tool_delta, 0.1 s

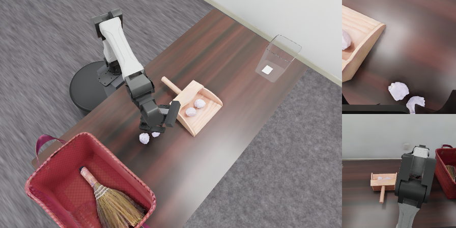R -69 880 397, 34 94 -10, -30 0 -95, 57. Camera 959, 0 89 45, 100 -1 0

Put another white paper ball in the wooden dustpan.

R496505498500502498500
